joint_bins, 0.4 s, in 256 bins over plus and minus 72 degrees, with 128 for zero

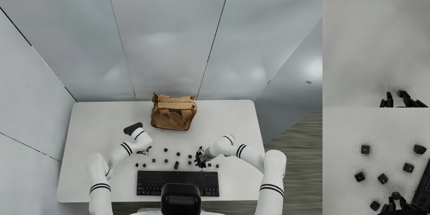R joints 57 86 -154 -67 -85 -53 -68, 316 -129 28, -6 24 -97, -96 -28 -1, 16. L joints -55 -101 127 62 127 79 110, 378 171 37, 8 5 -100, 43 -90 -1, 27. Camera 67 53 1246, 43 2 -90, 2 -100 -1

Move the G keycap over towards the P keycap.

128 128 128 128 127 128 128 38 126 127 129 122 126 123 138 115
